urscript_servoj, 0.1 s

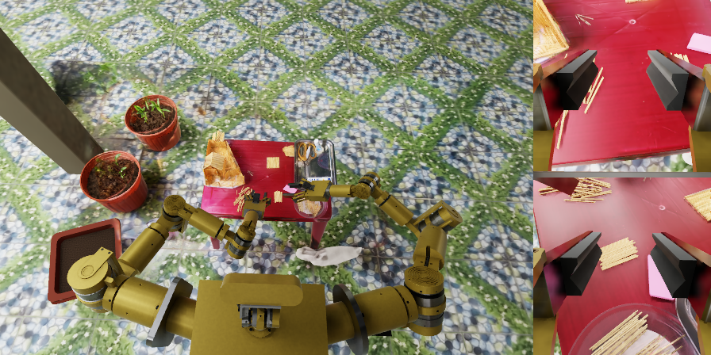R joints -46 46 44 -93 74 54 -20, 515 -106 83, 30 68 -67, 91 -41 -1, 45. L joints 17 97 14 -89 -30 96 -109, 491 27 85, 71 -8 -70, -12 -99 -1, 45. Camera -87 -4 1323, 47 0 -88, 3 -100 2
servoj([-0.8051, 0.7961, 0.7712, -1.6271, 1.2919, 0.9385, -0.3540]) # right
rq_move(129) # right
servoj([0.2907, 1.6853, 0.2392, -1.5595, -0.5294, 1.6687, -1.9083]) # left
rq_move(128) # left

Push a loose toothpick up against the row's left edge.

servoj([-0.7622, 0.7315, 0.7874, -1.6860, 1.3363, 0.9891, -0.3288]) # right
rq_move(27) # right
servoj([0.2614, 1.6287, 0.1839, -1.7131, -0.5467, 1.7688, -1.9168]) # left
rq_move(28) # left
